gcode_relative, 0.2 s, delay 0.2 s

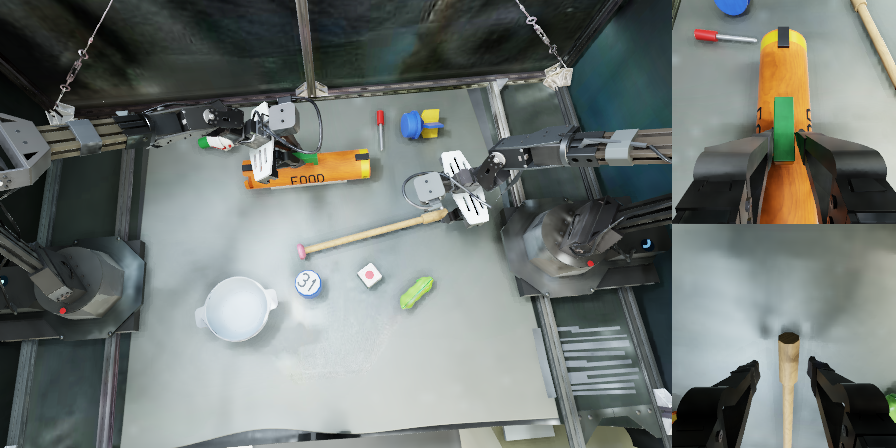R 100 -252 34, -5 28 -96, -98 -18 0, 42. L 219 33 91, 1 -69 -73, -100 -1 -1, 16. Camera -181 -17 835, 32 -1 -95, -9 -100 -1

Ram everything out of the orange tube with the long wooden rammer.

T1 G91 G1 X-0.9 Y1.4 Z-5.9 A0.0 B0.0 C0.0 S41.7
T2 G91 G1 X0.0 Y0.0 Z0.0 A0.0 B0.0 C0.0 S0.0
